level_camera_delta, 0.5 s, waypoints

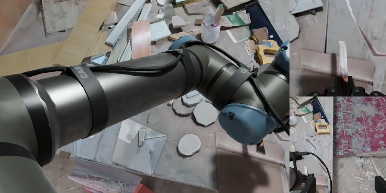R 383 337 205, 10 88 46, 97 2 -24, 88. L 211 666 247, 3 100 -1, 99 -3 -10, 15. Camera 767, -11 86 49, 99 13 0

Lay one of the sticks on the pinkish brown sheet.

L565556420502501504490
